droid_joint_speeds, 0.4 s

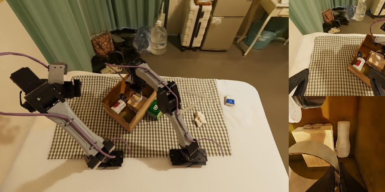R joints 36 135 131 -85 3 -17, 375 37 137, 4 -3 -100, 80 -60 5, 5. L joints 50 66 106 -87 36 37, 208 319 441, 81 3 -59, 0 -100 -6, 90. Camera -195 -4 935, 56 1 -83, -1 -100 -2

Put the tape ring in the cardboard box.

[0.00, -0.01, -0.16, 0.14, 0.00, -0.01, 0.99, 0.00, 0.00, 0.00, 0.00, 0.00, 0.00, 0.00]
